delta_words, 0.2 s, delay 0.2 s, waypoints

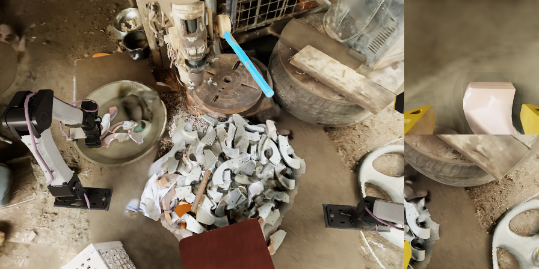R 570 558 320, 6 87 49, 100 -2 -9, 94. L -560 988 418, -32 94 8, -18 -15 97, 63. Camera 1021, -4 92 39, 100 4 0

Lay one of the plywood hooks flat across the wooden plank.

L left 5 down 7 away 8 tipaway 1 cw 1 tipleft 1 close 1
